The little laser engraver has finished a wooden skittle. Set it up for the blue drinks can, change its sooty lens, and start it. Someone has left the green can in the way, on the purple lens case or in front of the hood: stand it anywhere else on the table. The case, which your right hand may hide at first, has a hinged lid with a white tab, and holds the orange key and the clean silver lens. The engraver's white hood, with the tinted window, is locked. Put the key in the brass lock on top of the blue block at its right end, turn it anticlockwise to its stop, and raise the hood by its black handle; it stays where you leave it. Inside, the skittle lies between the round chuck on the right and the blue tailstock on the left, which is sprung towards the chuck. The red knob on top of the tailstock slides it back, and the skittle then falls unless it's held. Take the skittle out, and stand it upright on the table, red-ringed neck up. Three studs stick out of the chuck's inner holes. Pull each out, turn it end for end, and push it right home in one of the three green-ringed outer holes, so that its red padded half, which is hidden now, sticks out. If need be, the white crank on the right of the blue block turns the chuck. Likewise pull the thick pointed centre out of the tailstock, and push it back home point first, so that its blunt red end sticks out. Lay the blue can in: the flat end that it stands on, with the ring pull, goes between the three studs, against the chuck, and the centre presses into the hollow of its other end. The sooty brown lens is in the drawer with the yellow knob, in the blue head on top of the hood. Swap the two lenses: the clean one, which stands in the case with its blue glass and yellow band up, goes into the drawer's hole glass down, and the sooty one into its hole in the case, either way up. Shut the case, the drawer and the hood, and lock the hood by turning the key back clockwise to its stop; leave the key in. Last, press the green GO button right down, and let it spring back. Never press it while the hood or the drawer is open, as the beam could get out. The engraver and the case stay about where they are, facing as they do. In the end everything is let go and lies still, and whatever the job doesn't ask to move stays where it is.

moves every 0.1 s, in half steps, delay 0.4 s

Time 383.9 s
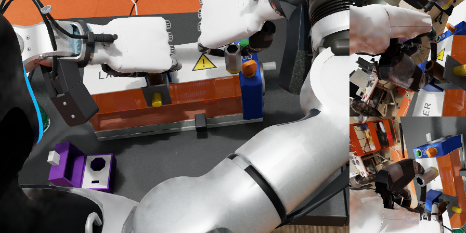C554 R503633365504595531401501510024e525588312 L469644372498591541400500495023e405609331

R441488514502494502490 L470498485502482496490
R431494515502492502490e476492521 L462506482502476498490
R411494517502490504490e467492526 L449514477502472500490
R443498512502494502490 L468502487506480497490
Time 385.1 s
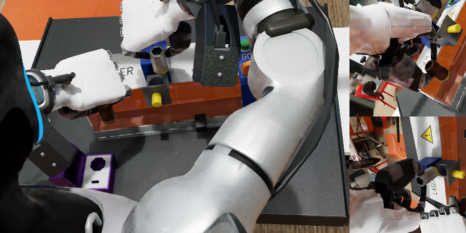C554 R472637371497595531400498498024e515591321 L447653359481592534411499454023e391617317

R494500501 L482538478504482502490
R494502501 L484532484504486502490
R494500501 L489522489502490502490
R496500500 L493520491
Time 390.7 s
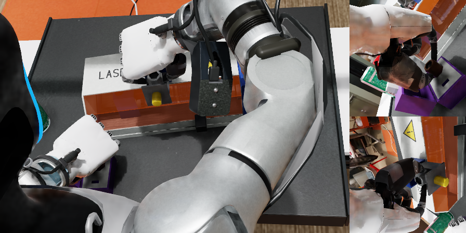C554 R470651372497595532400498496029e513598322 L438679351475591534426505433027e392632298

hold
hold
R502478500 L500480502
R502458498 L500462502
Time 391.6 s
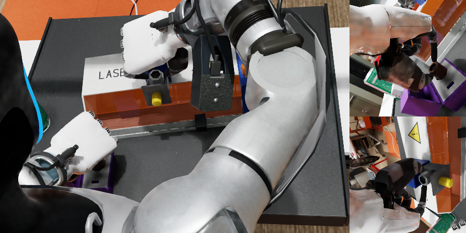C554 R472646372499594533400500498029e516596320 L438673352475591534427505432027e390630300

R482486440499492508500 L487458507493486487500
R485510492501496508500 L468466503492484485500
R491536531501498510500 L444468502490480481500
R504540540501502508500 L448470501492482481500
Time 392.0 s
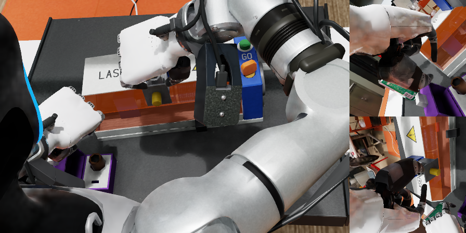C554 R473640357496595532400497495029e524596314 L435661354481594527435508424027e388626302

R510536533 L450478501494482479500e467464455
R503532524 L440486500494482477500e468460441
R498534520 L432490499494482481500
R500536516 L444494502496478478500
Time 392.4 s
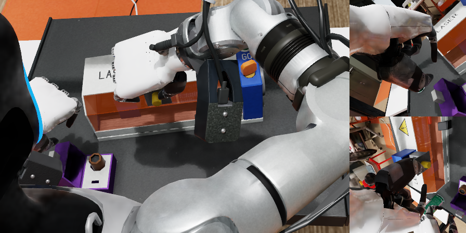C554 R470644358490594532401492493029e525598312 L427656353486597519444508417027e383620299

R501538514 L454504501495472476500
R501528506 L475526495492466479500
R500516502 L495538492490464481500
R500506498 L507548493491468487500
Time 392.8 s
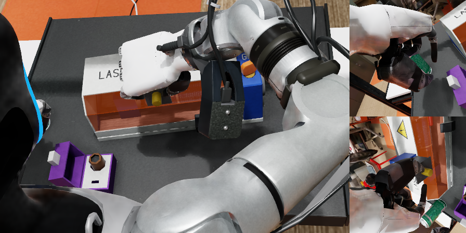C554 R470649362490594533401492493029e522601315 L417657351496599511455509411027e378615291

R498504498 L505552487491476493500
R498502496 L501548490494482499500
R498504496 L497538492496486500500
R498502498 L496530498498492500500
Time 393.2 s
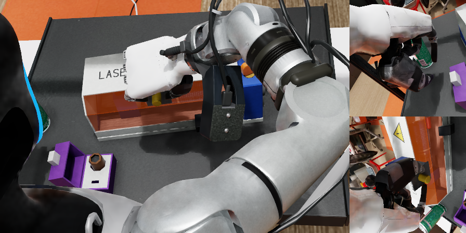C554 R471652363491594533401492494029e521602315 L416662350508599507475509404027e380618287

L494526501
L494522501e509514491
L496520498e509512491
L494516501
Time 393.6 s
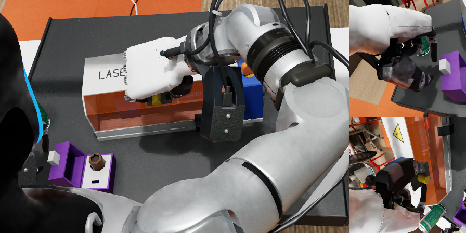C554 R471652363490594532401492494029e521602315 L418669348510599504483506402027e383624286

L490516503
L494516501
L496512498
L496506498
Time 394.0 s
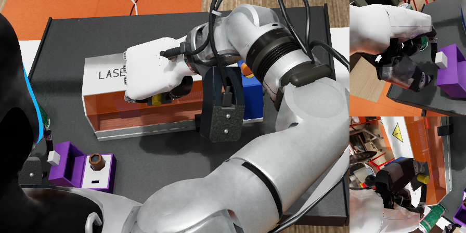C554 R471652363490594532401492494030e521602315 L418673348511599504484505401027e384626285

L498502498
hold
hold
hold
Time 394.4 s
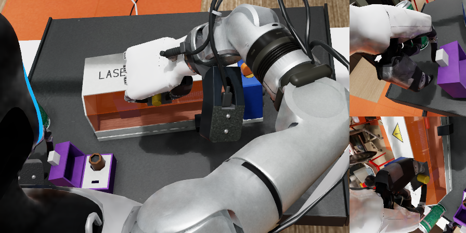C554 R471652363490594532401492494030e521602316 L417674348510599504484506401027e384626285

hold
R500500500500500500467 L512492497
R498500500500500500467 L528482495
R500500500502500500489 L542474498
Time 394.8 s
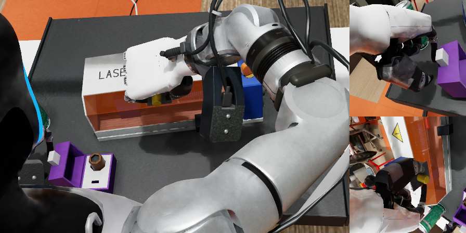C554 R470653363490594532401492494030e521602316 L417675348510599504484506401028e385626285

R500500500502500500489 L544472497
R498500500500500500489 L548476495
L548480493
R499500510 L550488495
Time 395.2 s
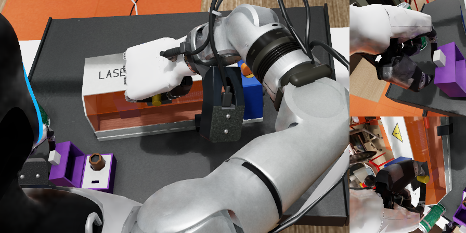C554 R470653363490594532401492494015e521602315 L420672348509599504485505401028e386628287

R498500520 L550494495
R499500526 L548504495
R501500524 L540510494
R500500518 L530510495
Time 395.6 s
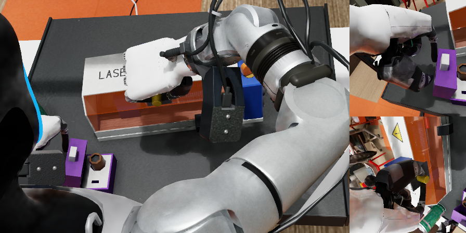C554 R470653363490594532401492494015e520602316 L429668348510599504484506401028e390632292

R500500518 L524512495
R500500516 L522512498
R500500516 L520512498
R499500512 L516510498
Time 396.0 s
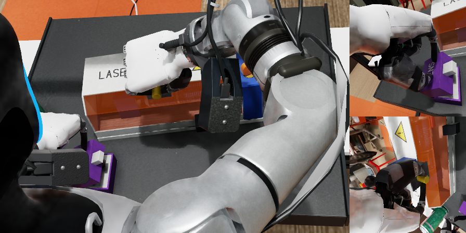C554 R470653367491594532401492494015e518602319 L436669347510599504484506401028e396636295

R499498514 L516510498
R500500516 L516510498
R500500518 L516510498
R501500514 L512508499
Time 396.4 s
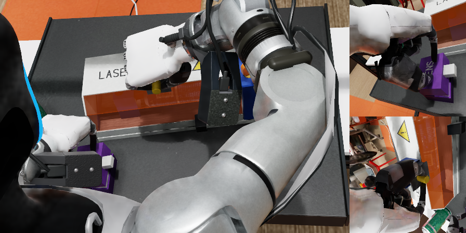C554 R470653370490594532401492494015e515601321 L439671347509599504484505401028e399638295

R501498508 L510504499
L506506499
L506506497
L506506497
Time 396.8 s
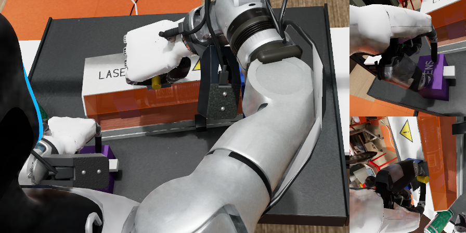C554 R470653372490594532401492494015e513600322 L441672347509600504484505401028e401639295

L506506497
L506506497
L506506497
L506506497
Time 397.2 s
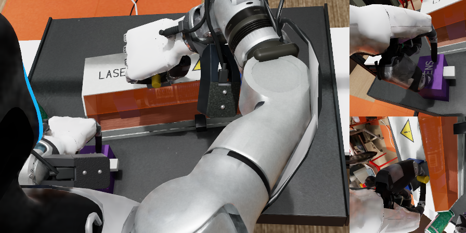C554 R470653373490594532401492494015e512600323 L441672347509599504484506401028e401639295

R500500504 L506506497
R501500508 L506506497
R501500512 L506506497
R501500514 L506504497
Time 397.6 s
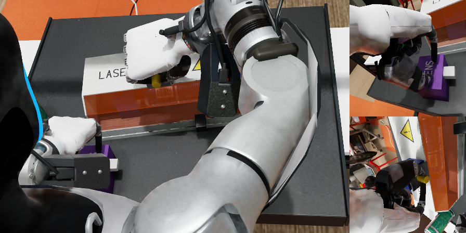C554 R470653373490594532401492494015e512600323 L441672347509599505484506401028e401639295

R501500510 L506506497
R502500504 L506506497
R500500500 L506506497
L506506497
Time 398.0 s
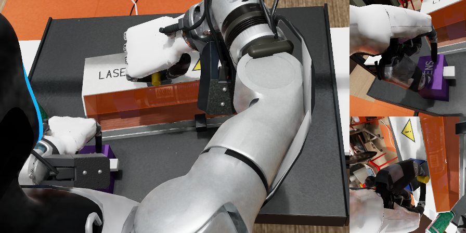C554 R470653374490594532401492494015e510599324 L441672347509599505485506401028e401639295

L506506497
L506506497
L506506497
R500500500498502502518 L504484498
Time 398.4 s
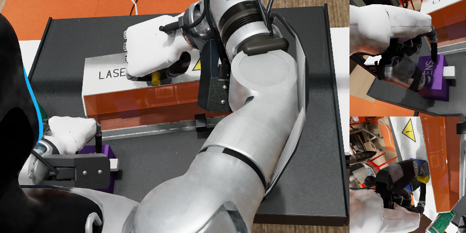C554 R470653374490594532401492493015e509599324 L441672347509599505484506401028e401639295

R500500500498502502518 L504462498
R500500502498500502511 L493442509501510490500
R502502498498498498505 L480432524506518483500
R511482489498502496500 L472438525505526475500
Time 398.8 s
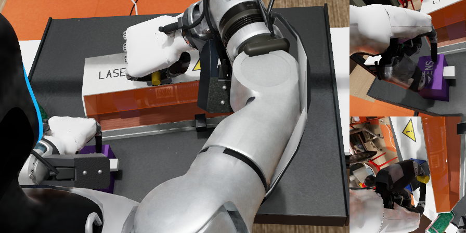C554 R470653374491594532401492493015e510599324 L441672347509600504484505401028e400638296

R512458479498504496500 L479440526505532469500
R513450472492518503500 L478438522506532465500
R521462472488532503500 L480428524510534463500
R521476474485538508500 L475422527512532465500
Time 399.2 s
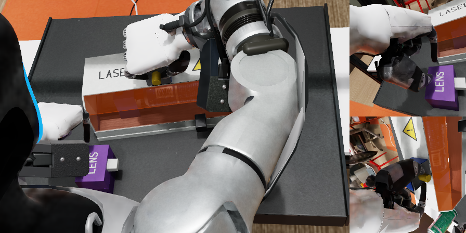C554 R471652374491594532400492495023e511599323 L436662350514599505477508403028e393632297

R520476480485540508500 L469418527512530465500
R525480491487542507500 L480438520509520475500
R530484495487544507500 L493462513506508483500
R535490504486544505500 L501480508505502491500
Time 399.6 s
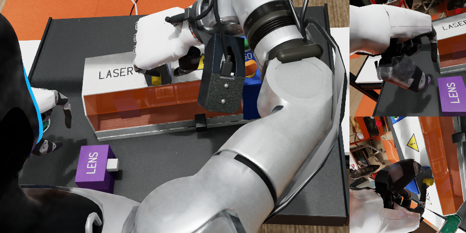C554 R477646370498596527401494513023e519599318 L429654353531595503462515409028e382623292

R537492510486544505500 L501486506
R544496517486544505500 L500490504
R550498519486546503500 L500490504
R553500523486546503500 L500494504
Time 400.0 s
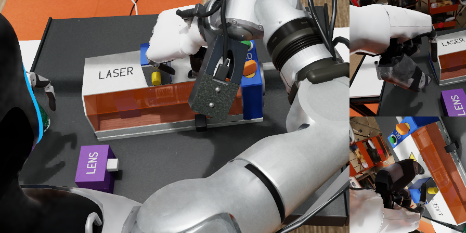C554 R484645369503598519408495539023e524600313 L427648356540592504456523413028e380619290

R557502524486548503500 L500496502
R559502524486548503500
R559502524486548501500
R553502525488544501500
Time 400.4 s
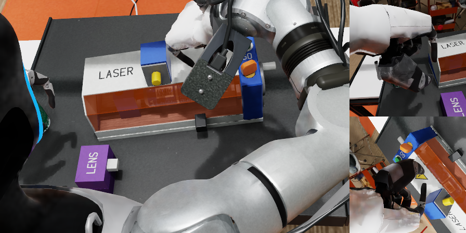C554 R492645372506599509421499562023e526600311 L427647356542591504457524413028e380619290

R543502524490536503500
R536504518492530503500
R523502512494520501500
R515506508496512500500
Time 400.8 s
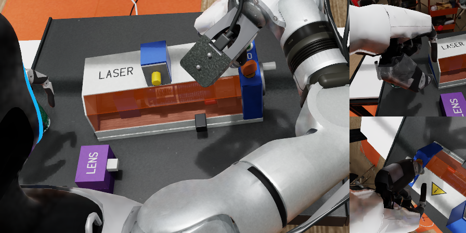C554 R502646375507600498442505581023e525599312 L427647356542591505457524413028e380619290

R511510509498508500500
R511512509498508500500
R509512509500506500500
R511512507500506498500
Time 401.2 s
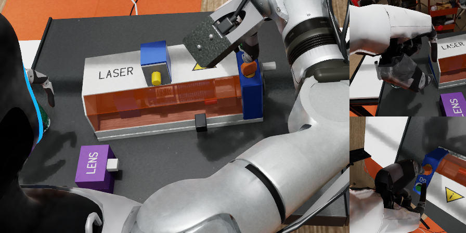C554 R507647377505600493453509588023e524600313 L427647356542591505457524413028e380619290

R511512509500508498500
R511512507500506498500
R509508505
R506504503
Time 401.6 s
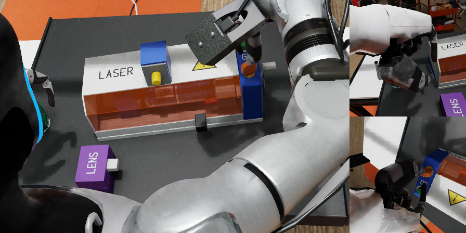C554 R508649378504600491457510590023e523600314 L427647356542591505457524413028e380619290

R502504502
hold
hold
hold
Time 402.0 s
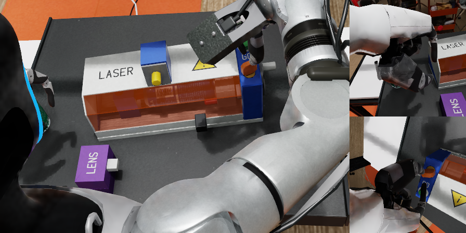C554 R509650379504599491460510591023e522601315 L427647356542591505457524413028e380619290

hold
hold
hold
R500506500
R500512498
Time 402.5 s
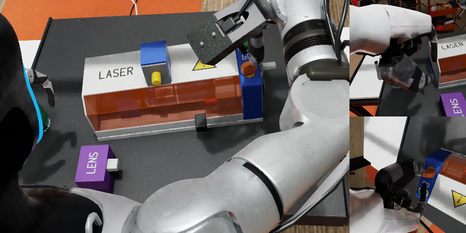C554 R509651379504599491460510591023e522601315 L427647356542591505457524413028e380619290

R500510498
R502512498498502498500
R500514500
R500512500
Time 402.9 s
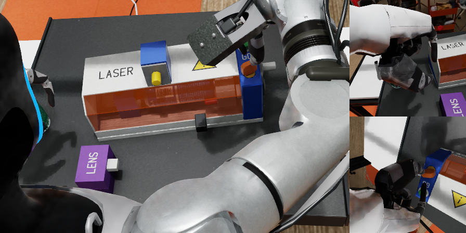C554 R509651379504600491460510591023e522601315 L427647356542591505457524413028e380619290

R504512500
R504514500
R502512500
R502514498498500498500
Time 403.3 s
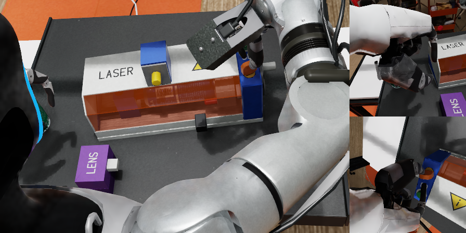C554 R509653379505599490460511591023e522602315 L427647356542591505457524413028e380619290

R502516498
R502512498
R502506498
hold
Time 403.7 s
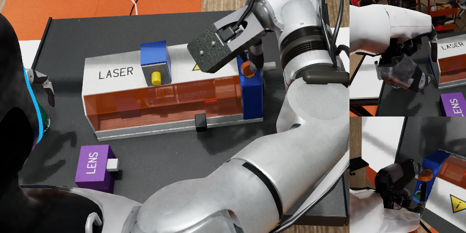C554 R509655379505599490460511591023e521602315 L427647356542591505457524413028e380619290

hold
hold
hold
R502502500498500500474
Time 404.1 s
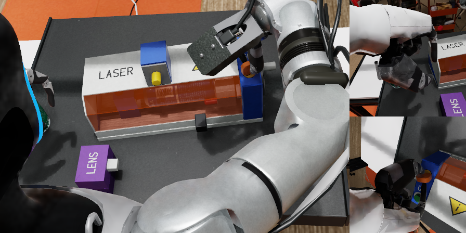C554 R509656379506599490460512591024e521603316 L427647356542591505457524413028e380619290

R502500500500500500474
R502500500500502500495
R500500500500502500495
R502500500500502500495
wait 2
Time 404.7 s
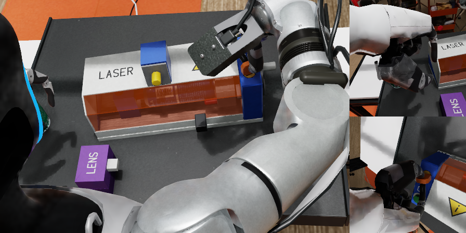C554 R509657379506599489460512591009e521603316 L427647356542591505457524413028e380619290

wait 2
R502498502500518500495
R502498502500534500495
R502496502500546500495
R500496502502548500495
R502496502502548500495
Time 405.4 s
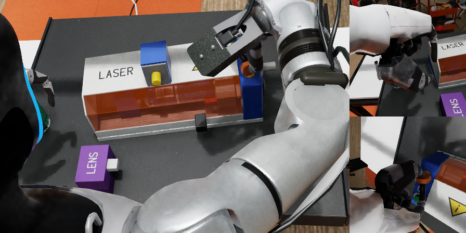C554 R509657379506599489462512592009e521604315 L427647356542591505457524413029e380619290

R502496502502548500495
R502496502500548500495
R502496502502548498495
R502496502502548498495
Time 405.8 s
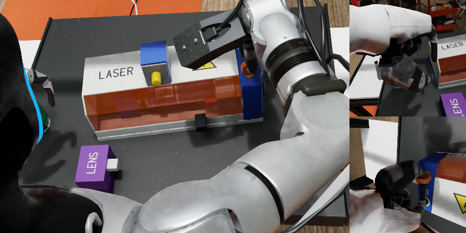C554 R510657379502599488489512599009e522605314 L427647356542591505457524413029e380619290

R502496504502548498495
R502496502500548498495
R502496502500548498495
R502496502502548496495
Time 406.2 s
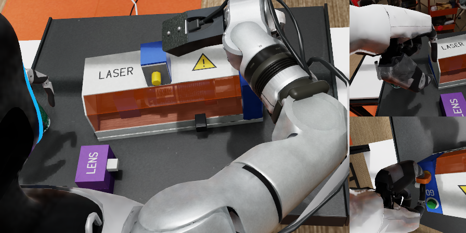C554 R510657379498599488518512598009e519607316 L427647356542591505457524413029e380619290

R502496502502546496495
R502496502502546496495
R502496502500546496495
R504496502500530496495
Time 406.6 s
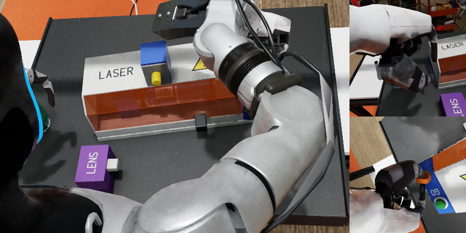C554 R510657379494599489546513588009e513608319 L427647356542591505457524413029e380619290

R504496504502514496495
R502494504
R502494504
R502494504
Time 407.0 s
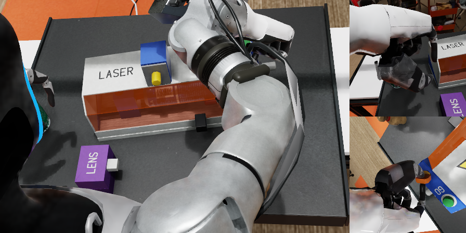C554 R510657378491599490568513573009e507608323 L427647356542591505457524413029e380619290

R504496504
R502496504
R502496504
R502496504
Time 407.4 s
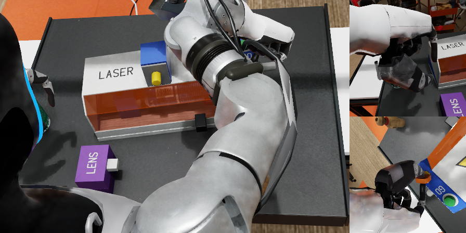C554 R510657378491599491568513572009e505608324 L427647356542591505457524413029e380619290

R502496504
R502496504
R502496504
R502496504
